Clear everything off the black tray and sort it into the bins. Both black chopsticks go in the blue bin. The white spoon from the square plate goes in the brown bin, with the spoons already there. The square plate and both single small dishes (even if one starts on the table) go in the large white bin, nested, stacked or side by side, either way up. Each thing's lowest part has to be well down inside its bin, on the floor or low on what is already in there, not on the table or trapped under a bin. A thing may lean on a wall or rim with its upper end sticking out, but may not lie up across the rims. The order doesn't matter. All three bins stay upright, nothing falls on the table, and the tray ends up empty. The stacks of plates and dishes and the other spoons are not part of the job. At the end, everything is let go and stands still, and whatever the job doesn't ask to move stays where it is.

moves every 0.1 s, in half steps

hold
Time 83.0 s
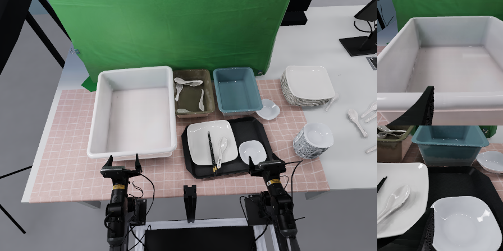C561 R577737336491534594599495511100 L429724331492519598600503507100

R496500499495498503500
R490498498488496508500
R484496497484496511500
R480492496477494514500
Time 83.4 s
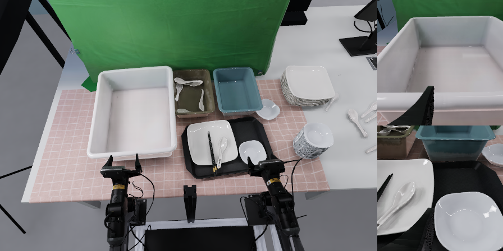C561 R575737336488540591599500513100 L429724331492519598600503507100

R476490497473494515500
R472490497468494520500
R470488498464496519500
R469490500458498516500
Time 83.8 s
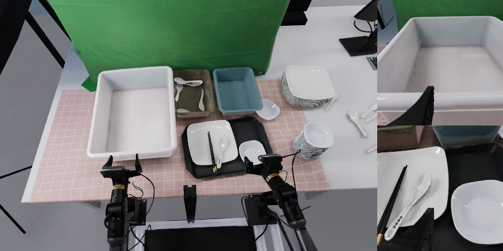C561 R570736335480555581598513515100 L429724331492519598600503507100

R469490504457500514500
R464490505455504512500
R460490506455508510500
R459492510456512504500
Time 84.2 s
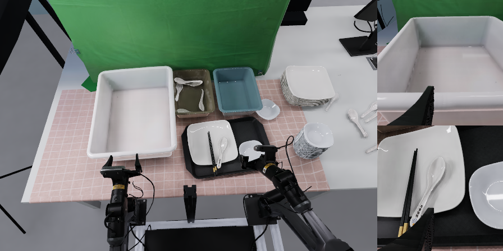C561 R564734335476573564597523509100 L429724331492519598600503507100

R462494517460516496500
R459496521463518493500
R453498519467520490500
R449500519472522486500
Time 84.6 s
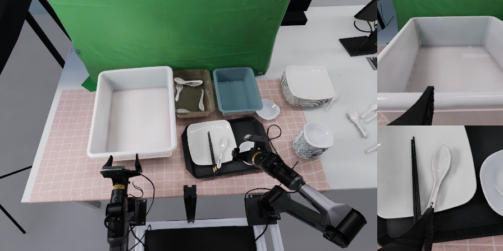C561 R556734338485586548598520495100 L429724331492519598600503507100

R448502518477522483500
R448504518483522480500
R446506516490522480500
R446508514494522480500
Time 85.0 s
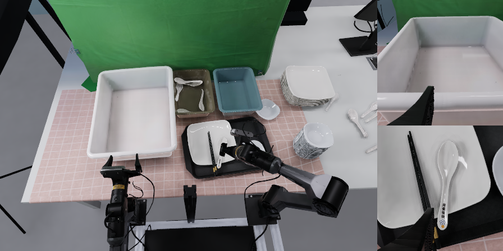C561 R546735341499592540598509482100 L429724331492519598600503507100

R451508513498520481500
R453508509501518484500
R460508506503514484500
R467508504505512487500
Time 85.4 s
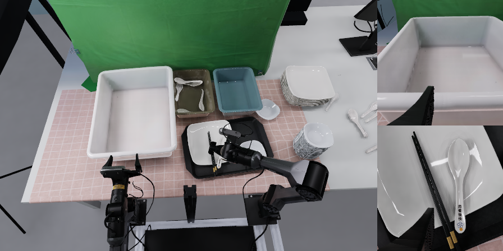C561 R537737342509592539596501474100 L429724331492519598600503507100

R477506504504510491500
R485502503503508493500
R495500503503504494500
R499498504
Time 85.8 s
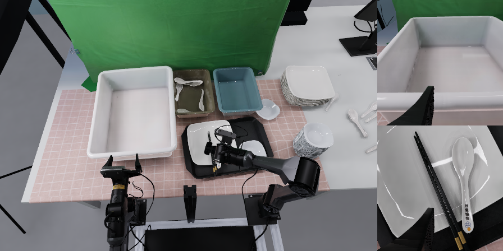C561 R535738342513591540596499470100 L429724331492519598600503507100

R501498504
R503498505
R503498505
R503498505
hold
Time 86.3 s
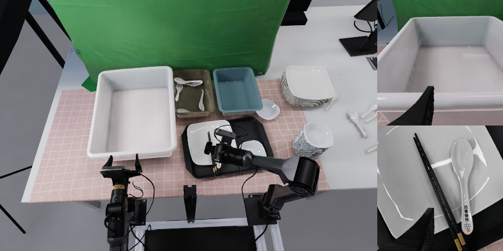C561 R535738342514590540595498470100 L429724331492519598600503507100

hold
hold
hold
hold
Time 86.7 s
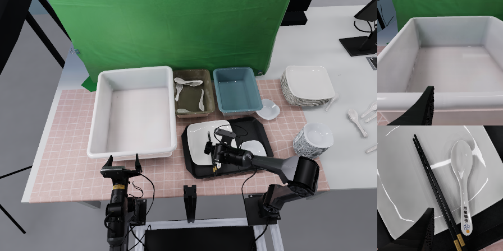C561 R535738342515590541595498470100 L429724331492519598600503507100

R501524504500498500469
R502550509500496500469
R501572515500494502460
R499580518501494504468
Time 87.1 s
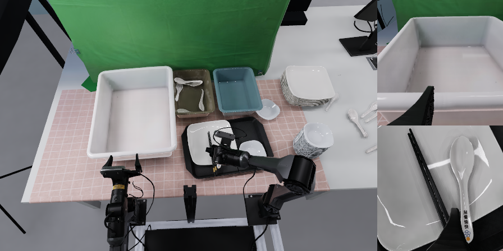C561 R536745343516590541596496472049 L429724331492519598600503507100

R500584522501494504476
R501586525501494504490
R504578523499494504500
R502562521
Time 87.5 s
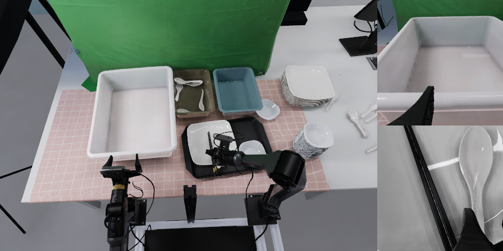C561 R536758347514590541597497475032 L429724331492519598600503507100

R502550519
R503538515
R504534511
R503522507
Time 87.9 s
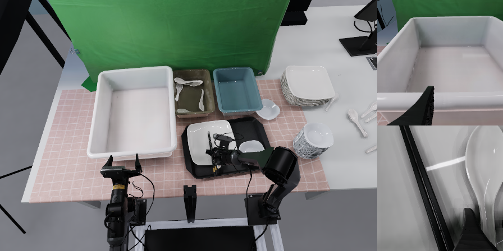C561 R537764350513590542597497476032 L429724331492519598600503507100

R502514500
R500506498
R501506496
R503506496
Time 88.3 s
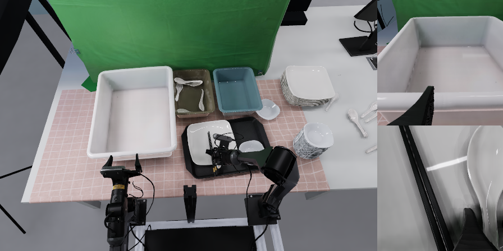C561 R537765350513590542597497476032 L429724331492519598600503507100

R503506496500502502467
R502504498500502502467
R500502498500500500483
R500502498500500500487
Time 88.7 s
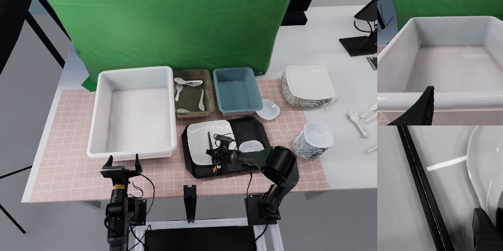C561 R537765350513590542597498475013 L429724331492519598600503507100

R500502500500500500487
R500502500500500500487
R500478498
R500456498
R495422515500496500490
R487394534502494500490
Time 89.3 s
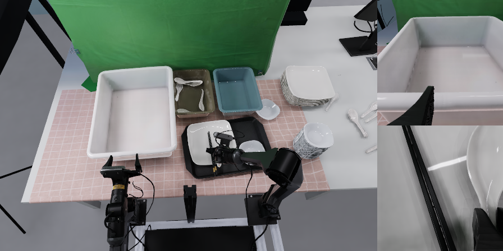C561 R536759351511590542597498477013 L429724331492519598600503507100

R479396553504492501490
R478410563504490499490
R477430567504488499490
R478444563504490499490
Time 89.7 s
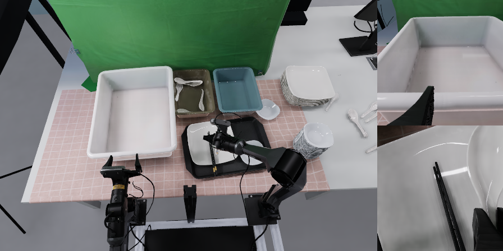C561 R532745362508589545598500482013 L429724331492519598600503507100

R485466544502492498490
R487474536500494498490
R488478532500494498490
R488478532
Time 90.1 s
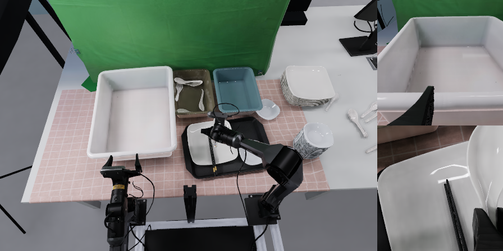C561 R529742369507588546599500487013 L429724331492519598600503507100

R489480526500496500490
R492484521
R495486517500498500490
R495486515
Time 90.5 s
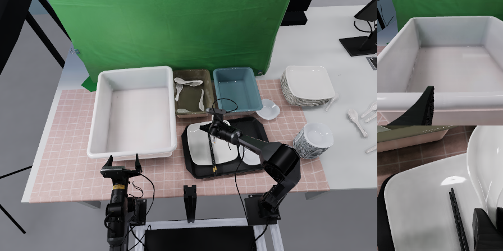C561 R528741372506588547599500489013 L429724331492519598600503507100

R495484515502498500490
R493484517
R493486517502498500490
R496488511
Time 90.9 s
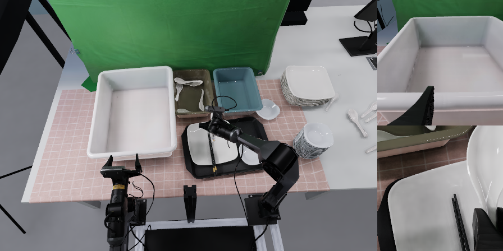C561 R527740375505588548599500490013 L429724331492519598600503507100

R497490506
R497490504
R498490502
R498490502
R498490502
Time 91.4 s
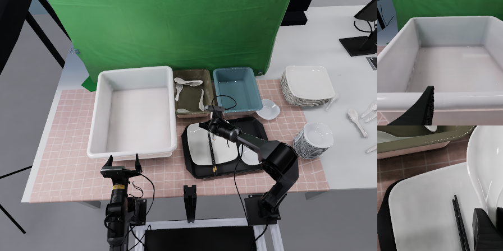C561 R527739375505588548600500490013 L429724331492519598600503507100

R500490502
R500494500
hold
hold
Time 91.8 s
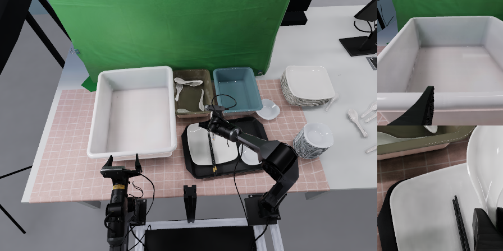C561 R526739375505588548599500490013 L429724331492519598600503507100

hold
R489490524502494500490
R480482551502490500490
R472482570504488501490
R471486576504486501490
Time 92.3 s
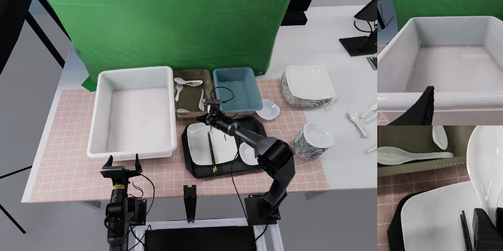C561 R523735384502587549600501494013 L429724331492519598600503507100

R471488574504486501490
R471490576504484501490
R469492577506484501490
R469494575506484499490
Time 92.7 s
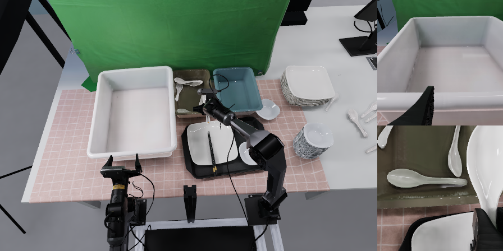C561 R518734397497586552600502503013 L429724331492519598600503507100

R469498577506484501490
R466500579506484501490
R467502577506484501490
R467506575506484501490
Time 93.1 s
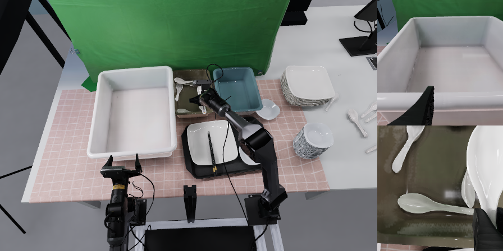C561 R512734410492584554599503511013 L429724331492519598600503507100

R465512575508482502490
R465514575508484502490
R462528568508482502490
R459538561508482502490
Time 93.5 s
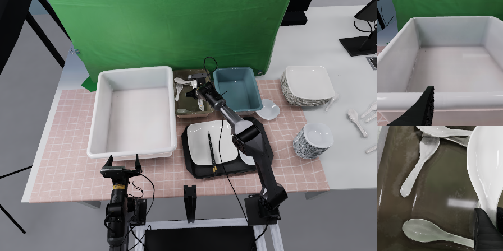C561 R506737423486581556598503521013 L429724331492519598600503507100

R459544555508482502490
R457554545507484503490
R455562532507486503490
R454564528507488503490
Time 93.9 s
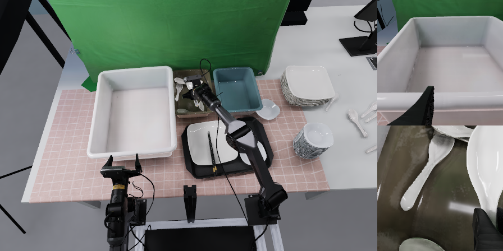C561 R501748429481581556596503529013 L429724331492519598600503507100

R459568525507490503490
R464570519507494503490
R469556514506496503490
R473540511506496503490
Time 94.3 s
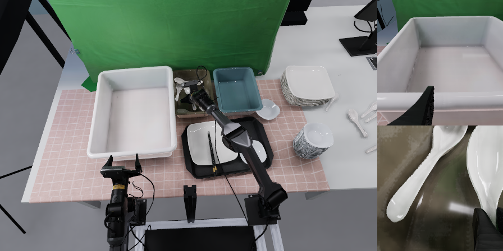C561 R498761432480581556595502531013 L429724331492519598600503507100

R480526510507498503490
R484508509507498503490
R486498508507498505490
R489496504506498503517
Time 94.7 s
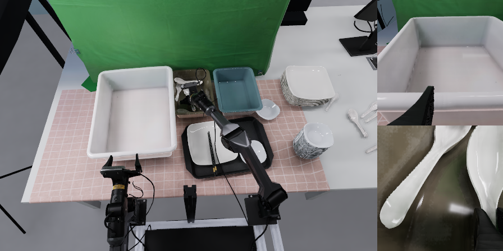C561 R497764432479580556595502532015 L429724331492519598600503507100

R489496504506498503517
R489494504504498503512
R489494502
R491496502
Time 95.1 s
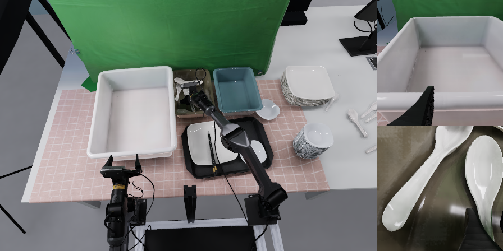C561 R496764433479579557595503532028 L429724331492519598600503507100

R494498501
R497482493
R501468486
R518440471
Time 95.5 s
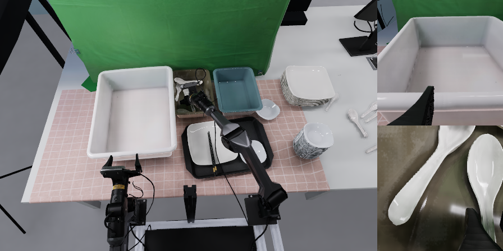C561 R496762431478580556594502533028 L429724331492519598600503507100

R532414461500502498500
R540406451500504498500
R544410441498506498500
R539428434496508497500
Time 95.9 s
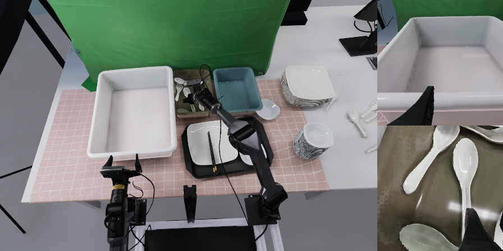C561 R502747423480580556595502531028 L429724331492519598600503507100

R531442433496508497500
R528456428494508497500
R529464422494508497500
R529468424493508497500
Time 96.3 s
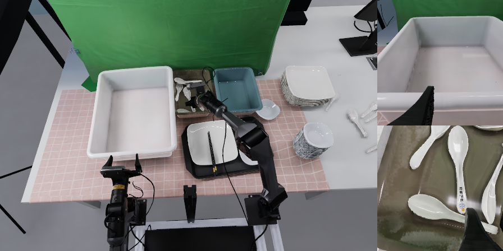C561 R506740412483582555596502528028 L429724331492519598600503507100

R530476420493508497500
R531484416493508495500
R531492416493510495500
R531500416491510494500
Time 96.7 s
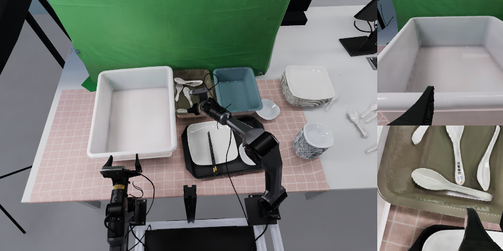C561 R509736398486583553597501524028 L429724331492519598600503507100

R533504415491510494500
R533506415491510494500
R533510415493508495500
R535512415493508495500
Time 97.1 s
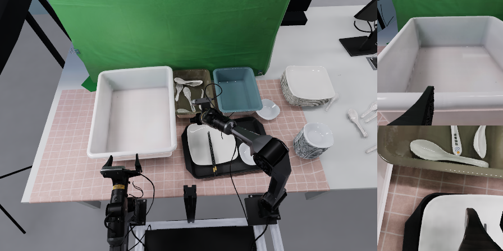C561 R513737383489586550598501520028 L429724331492519598600503507100

R535512417493508493500
R533512417493510495500
R535512417493510495500
R537514417493510495500
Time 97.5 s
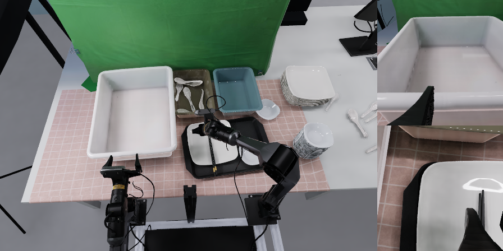C561 R517738370491587548599501517028 L429724331492519598600503507100

R537516417493508493500
R538518418491508492500
R538518420491508492500
R537516426493510493500
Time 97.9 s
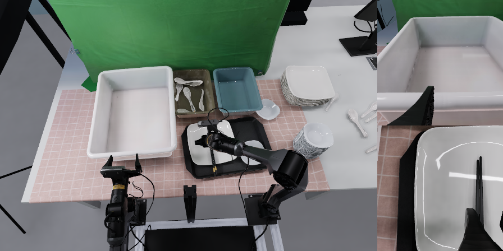C561 R520741356493589545599501515028 L429724331492519598600503507100

R535514436495508493500
R533512447495508493500
R530510459497506493500
R529508467497506493500
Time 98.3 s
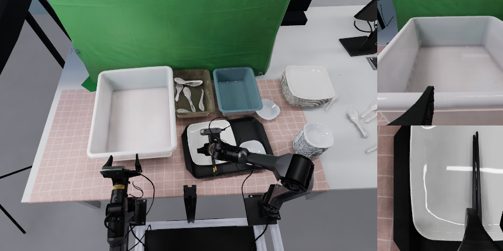C561 R522742347494590543599501513028 L429724331492519598600503507100

R526508472497506493500
R525506478497506493505
R524506480499504494505
R524506482499504494500
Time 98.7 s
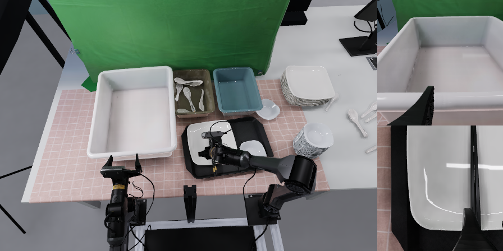C561 R524743344494590543599501512033 L429724331492519598600503507100

R522506482499504494500
R522506484499504494500
R521504488499504494500
R522504494499504494500
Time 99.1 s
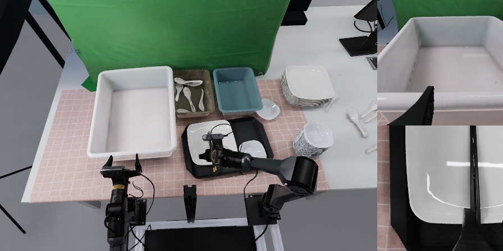C561 R524743341494590542599501511033 L429724331492519598600503507100

R519502498500504492500
R518502500500504492500
R518502500500504492500
R516502499499502494500
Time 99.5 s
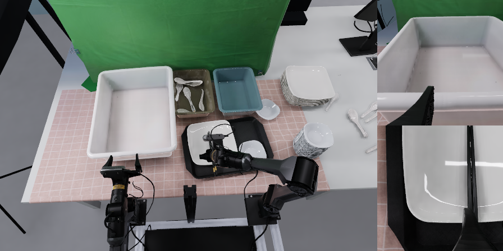C561 R525743341496591542599500510033 L429724331492519598600503507100

R512502500
R508500500
R506500499
hold
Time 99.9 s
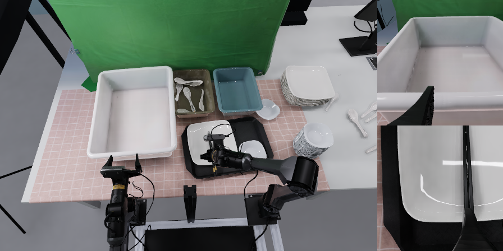C561 R526743341497591542600498510033 L429724331492519598600503507100

hold
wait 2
R500528512
R497554526
R494568531
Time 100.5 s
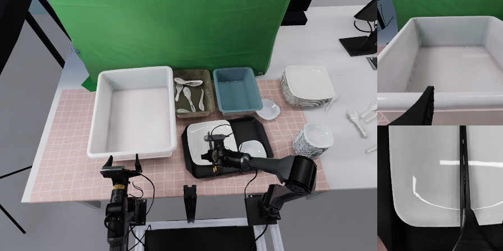C561 R528748343499591542599496510033 L429724331492519598600503507100

R487576536
R486578538
R488582540
R489558526
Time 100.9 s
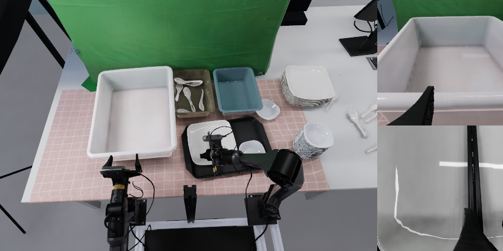C561 R527760349499591542599496510033 L429724331492519598600503507100

R490540518
R491530513
R494522509
R495516505
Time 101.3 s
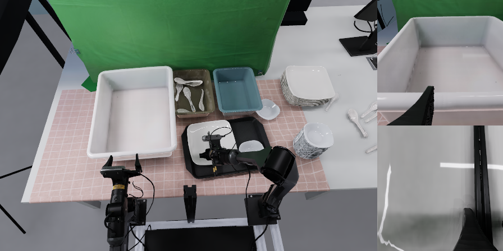C561 R526764351499591543599497511033 L429724331492519598600503507100

R496510501
R496508499
R496508499
R496508499500500502466
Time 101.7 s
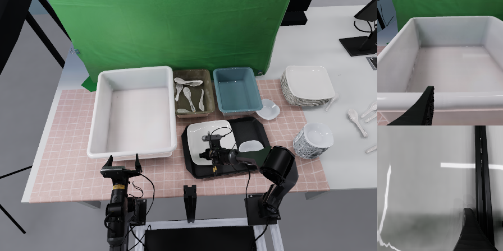C561 R526764351498591542599497511025 L429724331492519598600503507100

R498506500500500502466
R498504500500500502483
R500504500500500500489
R500504500500500500489
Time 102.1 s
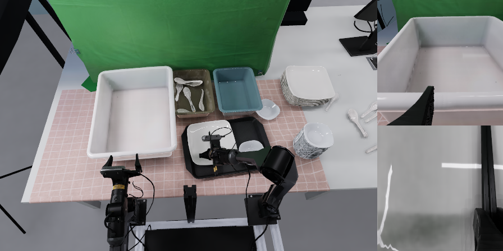C561 R526765351497590543599498510012 L429724331492519598600503507100

R500504500498500500489
R500488498
R500472498
R503440505500500500490
